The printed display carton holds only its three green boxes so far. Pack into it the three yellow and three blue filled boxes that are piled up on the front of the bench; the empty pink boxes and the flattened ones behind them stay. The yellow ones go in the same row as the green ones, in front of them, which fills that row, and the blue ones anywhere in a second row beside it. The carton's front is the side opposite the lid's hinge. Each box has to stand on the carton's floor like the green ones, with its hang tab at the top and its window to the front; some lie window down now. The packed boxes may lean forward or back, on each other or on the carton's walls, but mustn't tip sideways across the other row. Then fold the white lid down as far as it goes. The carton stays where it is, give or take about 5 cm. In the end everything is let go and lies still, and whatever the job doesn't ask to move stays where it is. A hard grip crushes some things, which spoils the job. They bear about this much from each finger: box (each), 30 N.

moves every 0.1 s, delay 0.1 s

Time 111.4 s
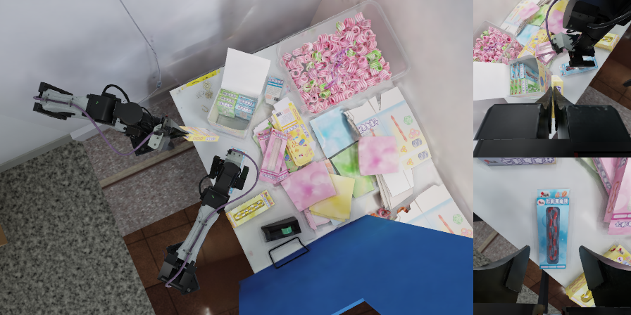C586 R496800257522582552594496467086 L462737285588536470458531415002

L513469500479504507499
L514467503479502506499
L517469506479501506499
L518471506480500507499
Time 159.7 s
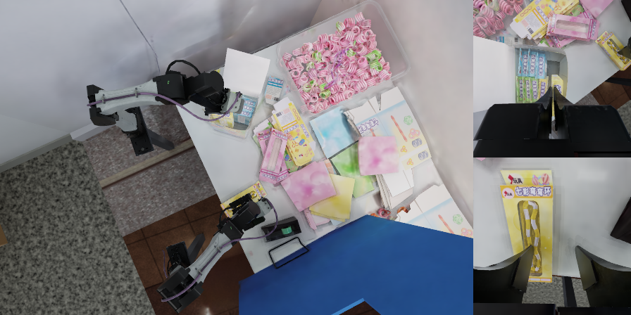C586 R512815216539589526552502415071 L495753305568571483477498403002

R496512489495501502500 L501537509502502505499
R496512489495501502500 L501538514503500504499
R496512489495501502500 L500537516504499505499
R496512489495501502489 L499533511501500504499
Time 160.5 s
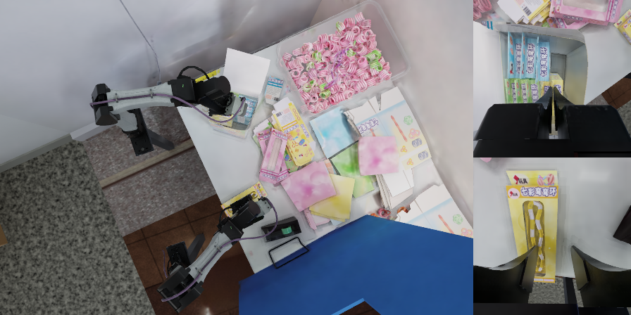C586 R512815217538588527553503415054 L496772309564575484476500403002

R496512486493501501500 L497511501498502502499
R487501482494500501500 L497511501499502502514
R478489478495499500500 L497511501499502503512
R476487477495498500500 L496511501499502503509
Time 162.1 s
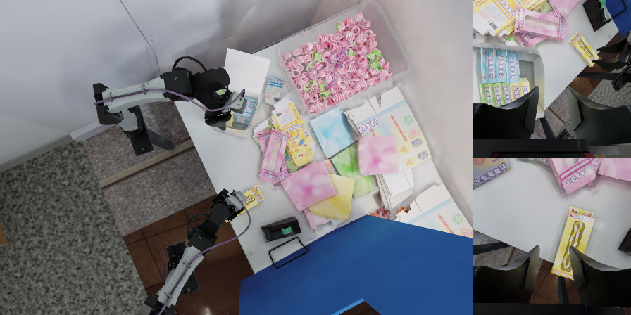C586 R499792233550563559574503433052 L494753295561566456472466410049

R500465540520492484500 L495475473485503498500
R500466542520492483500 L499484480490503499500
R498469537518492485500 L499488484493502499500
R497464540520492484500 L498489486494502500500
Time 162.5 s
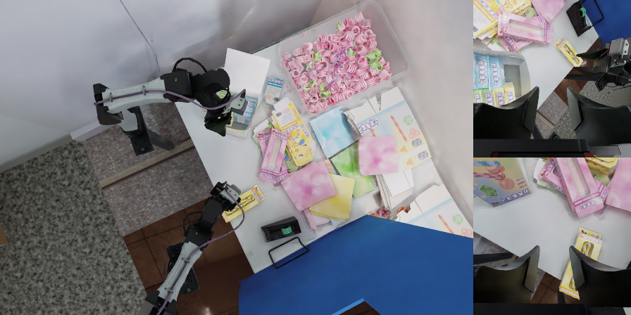C586 R497788243551549570580502440052 L494750290560560448471456415049

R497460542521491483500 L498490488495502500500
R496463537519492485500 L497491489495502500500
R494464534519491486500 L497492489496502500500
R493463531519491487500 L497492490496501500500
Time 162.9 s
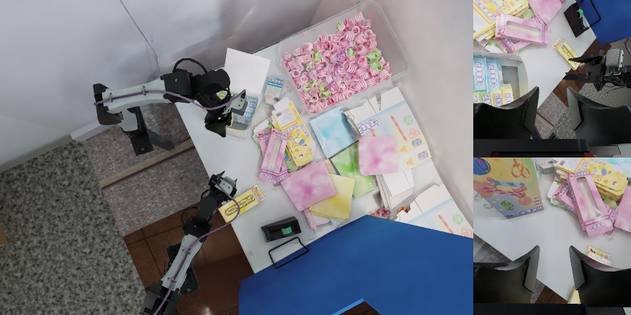C586 R496784253550537578584500446052 L494749289560559446470454416049

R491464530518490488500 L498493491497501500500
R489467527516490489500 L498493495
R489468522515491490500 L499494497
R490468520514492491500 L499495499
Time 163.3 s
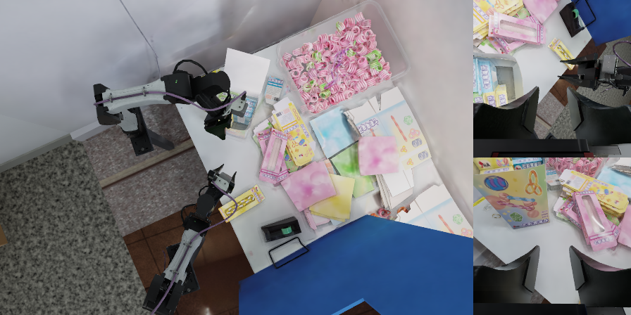C586 R495782260549526583587498450052 L494749287559558444470452418049

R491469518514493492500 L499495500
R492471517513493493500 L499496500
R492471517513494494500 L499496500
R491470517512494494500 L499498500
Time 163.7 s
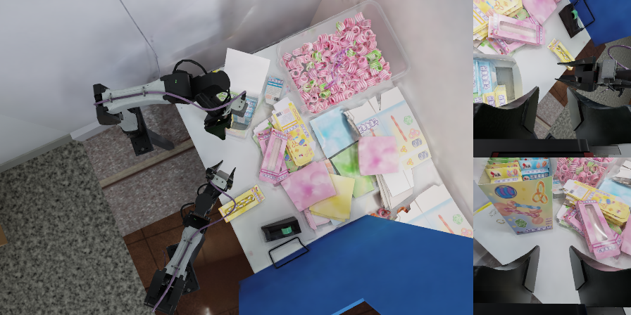C586 R494780263548520586588497452052 L494748286559558444470451418049

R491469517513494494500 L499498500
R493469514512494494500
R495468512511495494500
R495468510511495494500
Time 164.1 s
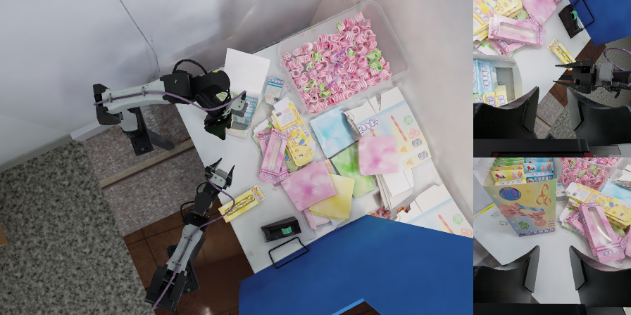C586 R494781265547518587588497453052 L494747286559558444469452418049

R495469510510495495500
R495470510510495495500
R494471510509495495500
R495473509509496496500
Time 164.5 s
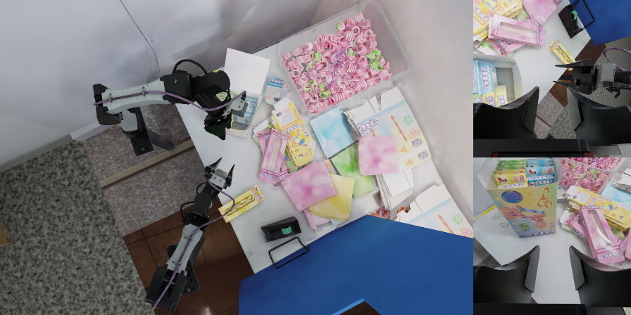C586 R493779265546515588589497454052 L494747286559558444469452418049

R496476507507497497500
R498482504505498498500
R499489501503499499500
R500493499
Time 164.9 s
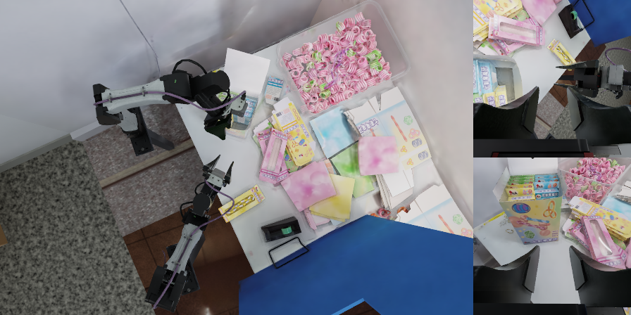C586 R492774268543509590590497457051 L494747286559558444469452418049

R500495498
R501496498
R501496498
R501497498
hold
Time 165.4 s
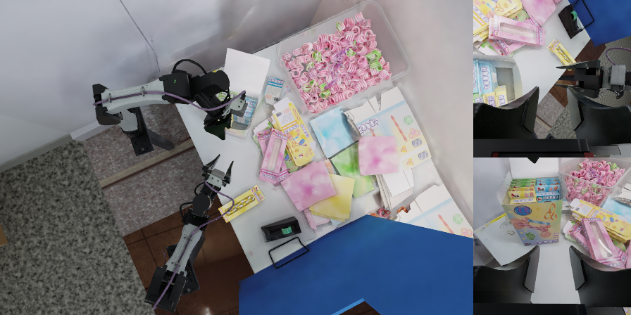C586 R492773268543508590590497457051 L494747286560557444469452418049

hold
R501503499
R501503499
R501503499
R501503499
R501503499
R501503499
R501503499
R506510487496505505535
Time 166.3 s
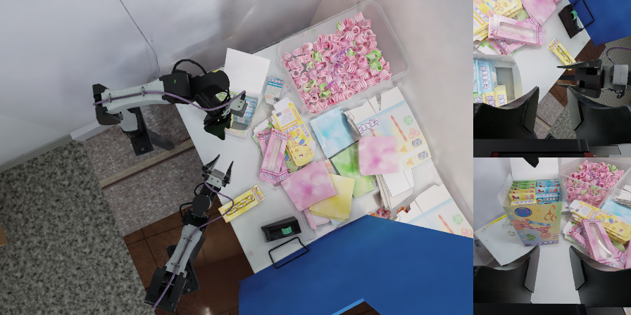C586 R492772268543507590590497457051 L493747286559558444469452418049

R512517475492510509535
R511518475492510509522
R514526466489512512500
R515536459485514515500
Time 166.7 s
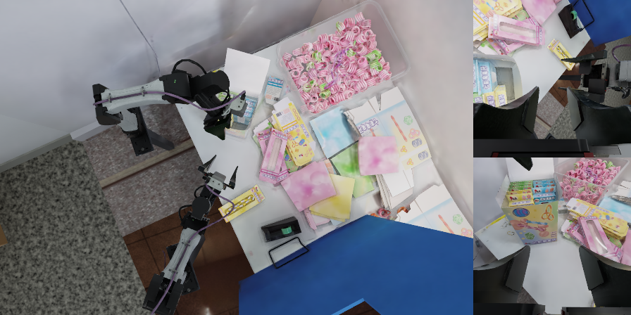C586 R493771264545510589589499454086 L493747286559558444469452418049

R514539458485514515500
R514538454484514515500
R513540452484514516500
R513540452484514516500
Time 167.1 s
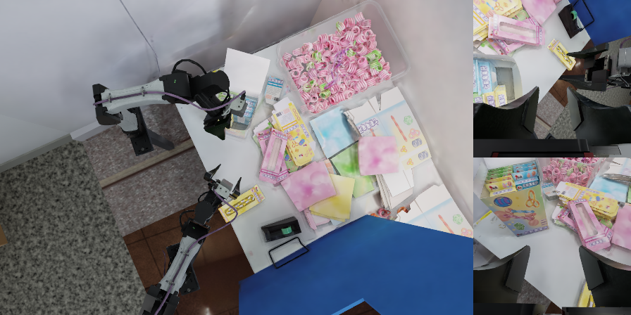C586 R497774254553523582584504445086 L493747286559558444469452418049

R510537451484513518500
R508535451483511520500
R508536448482512521500
R507535449482512521500
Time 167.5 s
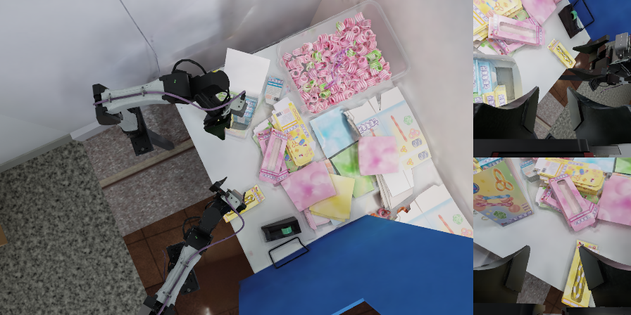C586 R502780241558539571575508434086 L493747286559558444469452418049

R501528463486509517500
R500527466486509518500
R500527468486510518500
R501523471488509516500
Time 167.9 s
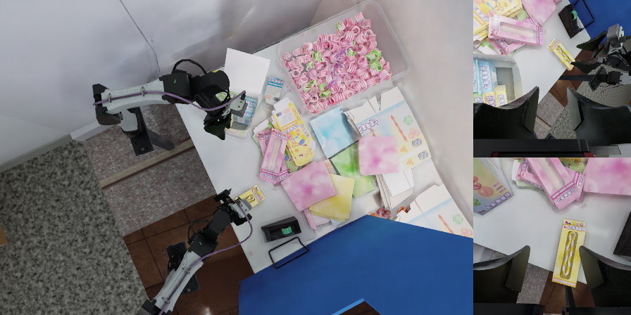C586 R505786230558556559566510426086 L493747286559558444469452418049

R500527474487510516500
R498531477486510517500
R499531480486510516500
R498527483488508513500
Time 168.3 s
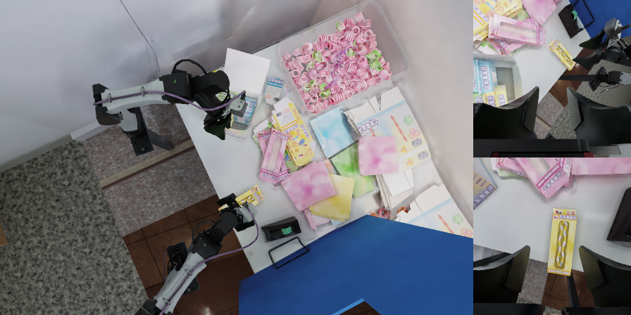C586 R506789224556567550559511420086 L494747286559558444469452418049

R497526487489506511500
R498525490490505509500
R499525493490504507500
R499524493491504507500
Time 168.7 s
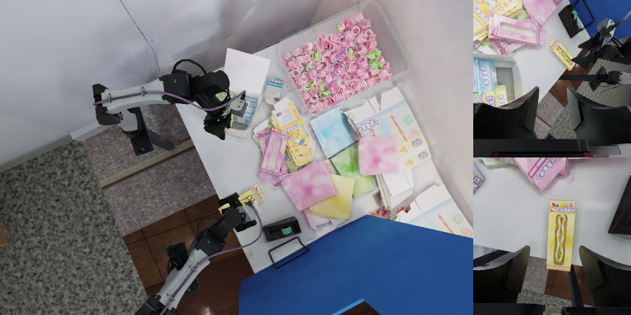C586 R506793223552573544556510417086 L494747286559558444469452418049

R499523494491504506500
R501522494491504506500
R500520494491503505500
R500518492492503504500
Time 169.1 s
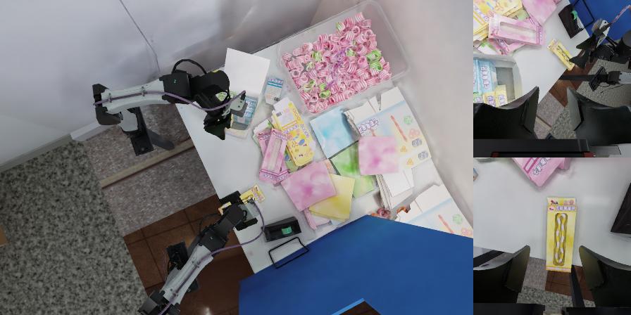C586 R506796223550576542555510417086 L494747286559558444469452418049

R499515491493503503500
R499514491493503503500
R499514491493503503500
R499514491493503503500
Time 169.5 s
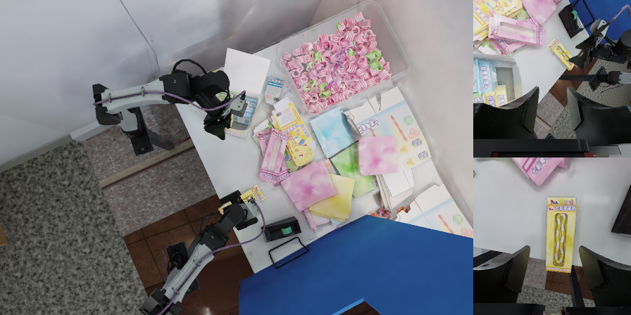C586 R506796223550577541554509417086 L493747286559558444469452418049

R499513492494503503500
R499508494496502502500
R499503497
hold
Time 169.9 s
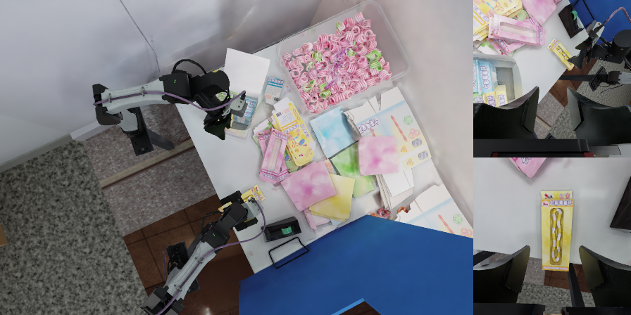C586 R506800221549580535552506415086 L493747286559558444469452418049

hold
hold
hold
R501509502498500502500 L495496506500498499500
R501518503496500504500 L491491512500496497500
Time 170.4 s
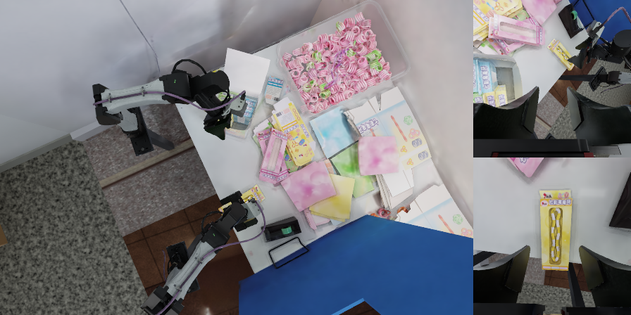C586 R506800221549580535552505415086 L493747286559558444469452418049

R501530502493500507500 L496496505500499499500
R500537501491500508500 L501504497500501501500
R500535501492500507500 L504511496499502503500
R499531501493500506500 L505512499499501504500
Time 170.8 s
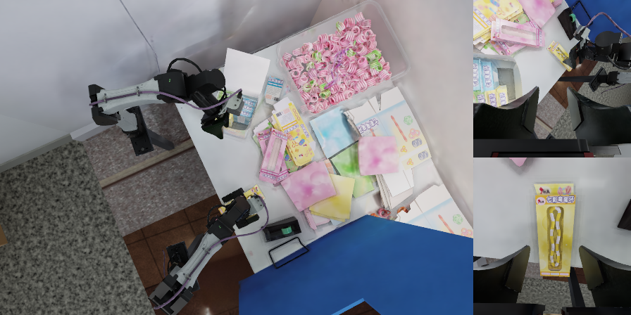C586 R507809221543586528551502414086 L492744287561556444468453418049

R499523500495499505500 L505512500499501504500
R500518501496499504500 L505511500499501504500
R500511501498499502489 L505510500499501503500
R499507500499499502489 L504508500
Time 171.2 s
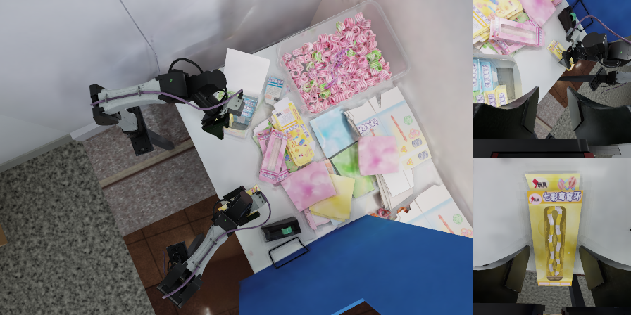C586 R507817221538590522551499414084 L493745287561557444469453418049

R499503499500499501493 L503507500
R499503500 L502504499
R499503500
R499503500
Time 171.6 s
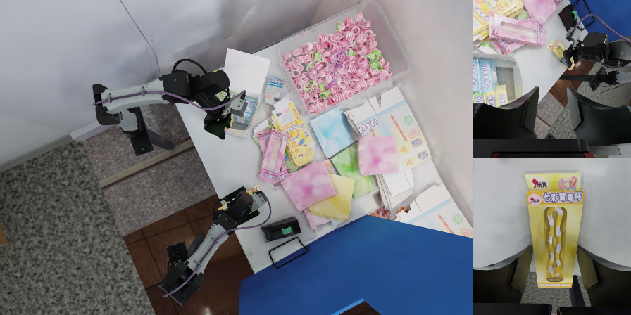C586 R507817221538590521551499414076 L493747287559558444470452418049

R499503500
R499502500
R499502500
R498501500
R498501500
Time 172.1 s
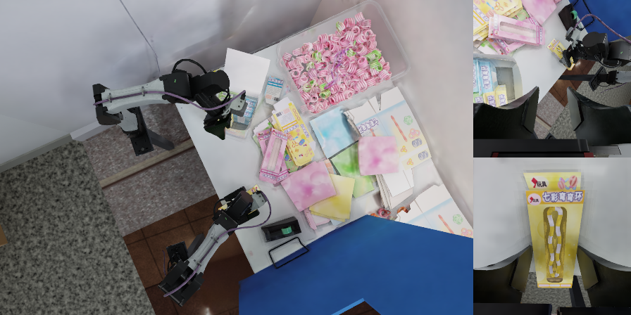C586 R507818221538590521551499414076 L493747287559558444469452418049

R498501500500499500494
R499501500500500500494
hold
hold
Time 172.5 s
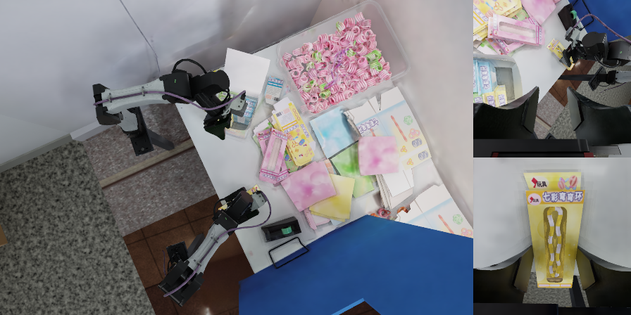C586 R507818221538590521551499414070 L493747286559557443469451418049

hold
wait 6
R500500500500500500489
R500500500500500500489
R500500500500500500493
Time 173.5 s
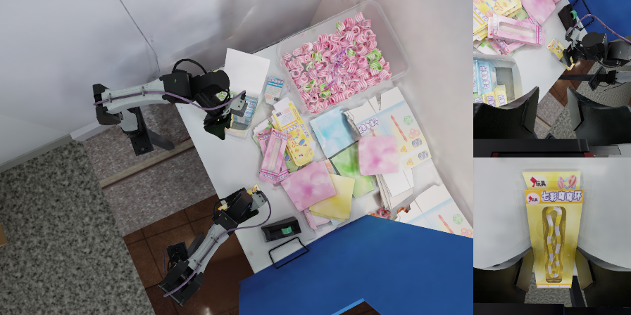C586 R506818221538590521551499414065 L493747286559557443469451418049

hold
hold
hold
R500500500500500500489
R500500500500500500489
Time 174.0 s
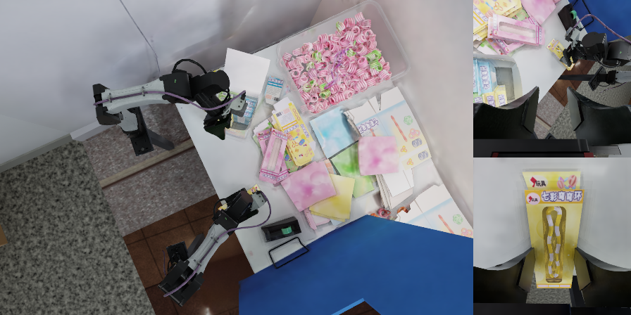C586 R506818221538590521551499414062 L493747286559557443469451418049

R500500500500500500490
R500500500500500500491
R500500500500500500491
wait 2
R490489497501498499490
R480478494502496499490
R478476493502496499490
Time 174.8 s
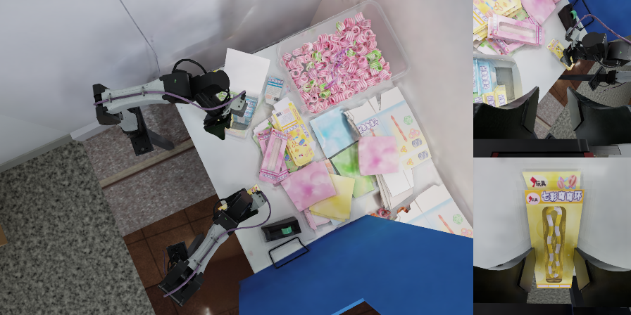C586 R506818221538590521551499414061 L493747286559557443469451418049

R479463499506493494490
R483455505510491490490
R485460504509491490490
R489457512512490488490
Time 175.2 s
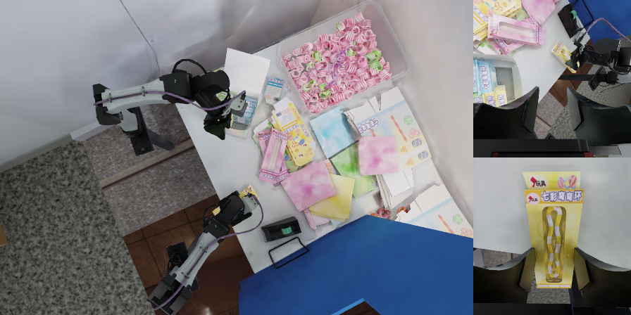C586 R500810220541587529556501417060 L493747286559557443469451418049

R491457518514489486490
R494465517512491488490
R497460525515490486490
R499457532517489484490
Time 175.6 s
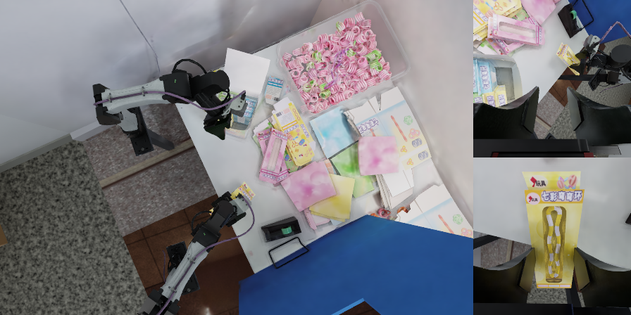C586 R496801223545579541564503423060 L493747286559557443469451418049

R499463527515491486490
R500459532517491484490
R501456537520490483490
R501460533518491485490
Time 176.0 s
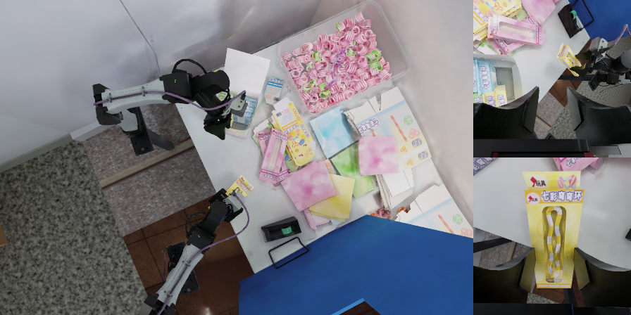C586 R495796230548570553571504429060 L493747286559557443469451418049

R501459538519491484490
R501459543520490483490
R496458550522487482490
R494459552523486483490
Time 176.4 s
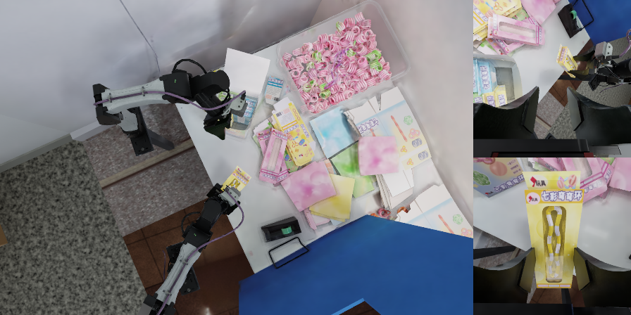C586 R495791238550559563576504436060 L493747286559557443469451418049

R496466543519489486490
R495465543520489486490
R496464542520489485490
R496466537518490486490
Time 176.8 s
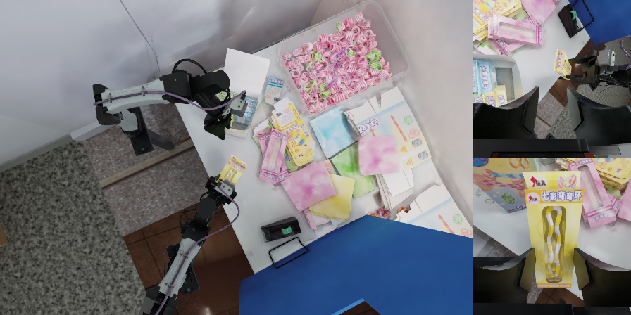C586 R493785250548541577584504446060 L493747286559557443469451418049

R495467533518491487490
R494466530517492487490
R493467528517492488490
R493469525515493489490
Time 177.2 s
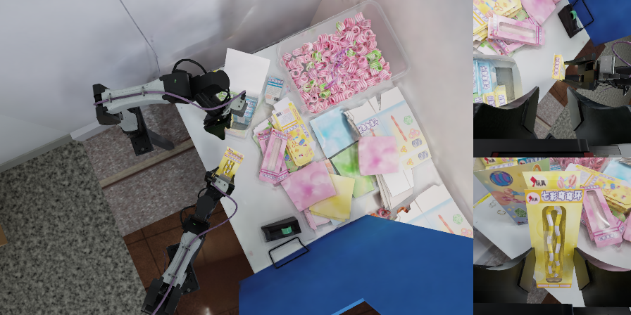C586 R493782258546530584588501452060 L493747286559557443469451418049

R495471521513494491490
R496472518512496492490
R498473516512497493490
R499473516512497493490
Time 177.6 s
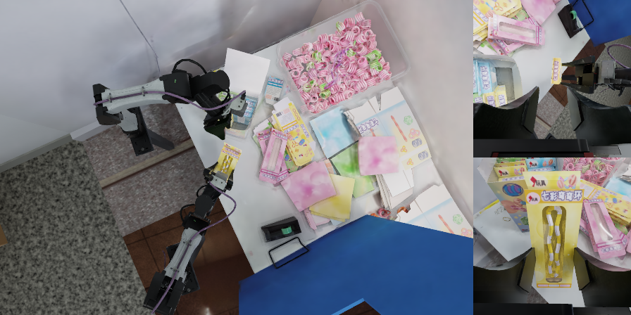C586 R492780263543521588590499456060 L493747286559557443469451418049

R500472516512498493490
R500472516512498493490
R499472513510498494490
R498472511510498494490
